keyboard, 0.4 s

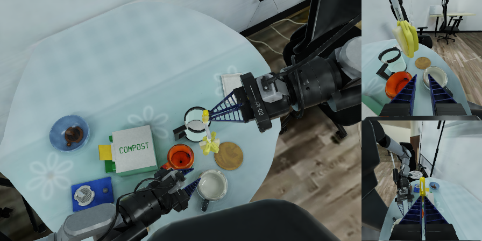R 63 494 213, -93 27 -24, -29 -16 94, 7. L 41 745 137, 75 38 53, 57 2 -82, 32. Camera 867, 0 92 38, 100 0 0

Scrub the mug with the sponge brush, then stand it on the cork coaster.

R> d14 f18 s71 q5 x7 L> d13 f36 s66 k3 e13 j4
